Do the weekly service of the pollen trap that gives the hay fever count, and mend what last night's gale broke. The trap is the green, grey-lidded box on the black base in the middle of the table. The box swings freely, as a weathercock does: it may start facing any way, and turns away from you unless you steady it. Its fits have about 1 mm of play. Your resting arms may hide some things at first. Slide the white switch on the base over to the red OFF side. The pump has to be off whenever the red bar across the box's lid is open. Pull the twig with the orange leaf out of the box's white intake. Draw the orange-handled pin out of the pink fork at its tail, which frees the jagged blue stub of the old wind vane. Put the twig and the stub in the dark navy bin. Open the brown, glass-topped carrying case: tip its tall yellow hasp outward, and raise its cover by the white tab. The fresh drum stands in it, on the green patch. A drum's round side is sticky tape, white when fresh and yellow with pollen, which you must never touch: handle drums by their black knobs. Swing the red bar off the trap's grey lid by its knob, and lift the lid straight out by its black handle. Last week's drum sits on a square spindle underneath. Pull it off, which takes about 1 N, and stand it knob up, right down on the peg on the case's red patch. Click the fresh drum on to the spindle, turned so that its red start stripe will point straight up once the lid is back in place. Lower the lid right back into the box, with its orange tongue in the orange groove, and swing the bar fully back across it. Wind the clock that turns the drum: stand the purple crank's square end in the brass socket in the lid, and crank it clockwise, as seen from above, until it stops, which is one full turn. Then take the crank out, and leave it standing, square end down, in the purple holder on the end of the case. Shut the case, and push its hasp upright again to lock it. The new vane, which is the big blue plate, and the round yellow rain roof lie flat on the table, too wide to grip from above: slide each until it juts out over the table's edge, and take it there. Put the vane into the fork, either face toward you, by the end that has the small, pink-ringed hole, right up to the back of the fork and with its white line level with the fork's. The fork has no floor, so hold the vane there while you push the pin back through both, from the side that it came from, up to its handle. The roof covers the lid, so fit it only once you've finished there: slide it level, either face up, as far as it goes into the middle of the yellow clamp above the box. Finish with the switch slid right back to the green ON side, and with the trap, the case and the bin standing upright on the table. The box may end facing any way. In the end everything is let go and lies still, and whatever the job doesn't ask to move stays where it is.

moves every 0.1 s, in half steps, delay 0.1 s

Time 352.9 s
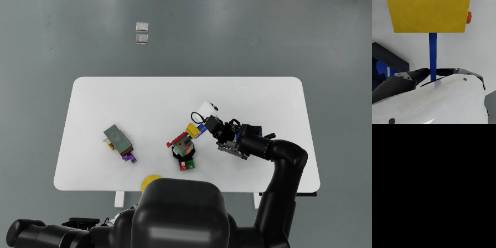C568 R517775365517598513436501577007e570692300 L448801280568497573497600508035e376717246

L500508502496490498500
L500508502496490498500
L500508500496492498500
L500508502496492498500
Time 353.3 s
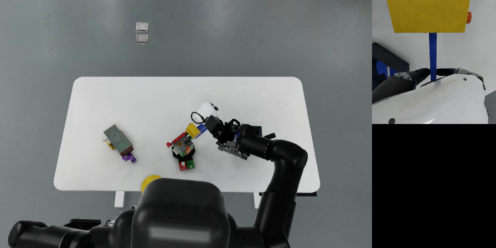C568 R517775365517598513436501577007e570692300 L448802280564498577498600505035e377719245

L498508502496492498500
L500506500496494498500
L500506500498494498500
L500506502498494498500
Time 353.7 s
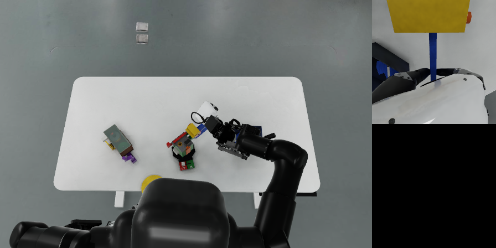C568 R517775365517598513436501577007e570692300 L448803280560499580499600502035e377720245

L500508502496492498500
L500508502496492498500
L500508500496492498500
L498506500498492498500
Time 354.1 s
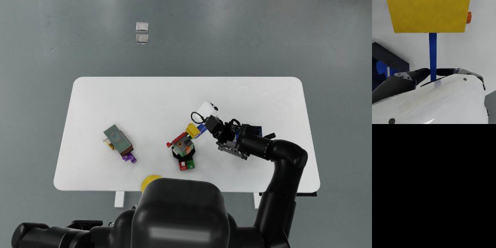C568 R517775365517598513436501577007e570692300 L448805280556500583500600500035e378721244

L500506500498494498500
L500506500
hold
hold
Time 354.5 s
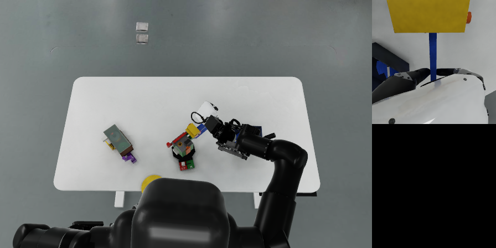C568 R517775365517598513436501577007e570692300 L448806281554501584501600498035e379722243

hold
L503500508
L507500513
L511500517
L511498517
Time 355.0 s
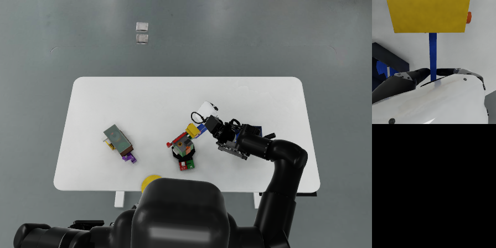C568 R517775365517598513436501577007e570692300 L448806282553501585501600498035e379722244

L509498515
L507498513
L507498511
L507500511
